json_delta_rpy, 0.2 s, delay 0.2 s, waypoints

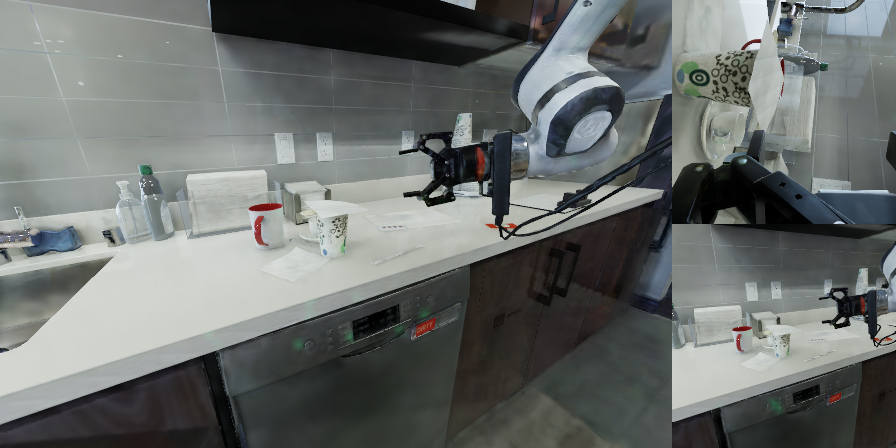R 555 24 191, 56 82 -14, 6 13 99, 87. Camera 131 353 252, 88 -36 -31, -39 -92 -4

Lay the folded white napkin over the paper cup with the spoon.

{"arm": {"position": {"x": -12.1, "y": 0.4, "z": 0.1}, "rotation": {"roll": 0.3, "pitch": 1.6, "yaw": 0.5}}}
